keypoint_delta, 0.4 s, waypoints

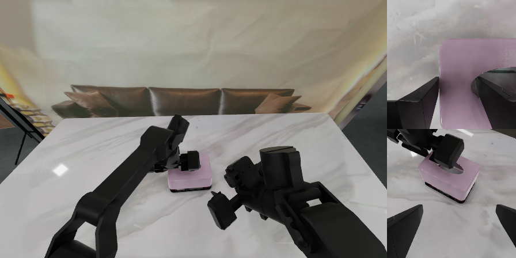R 87 411 202, -42 70 58, 81 0 58, 85. L -79 518 323, -3 96 29, 100 1 7, 42. Camera 617, -1 70 71, 100 1 0

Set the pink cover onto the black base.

R500500500496500497504500503 L500507500495500499504499500
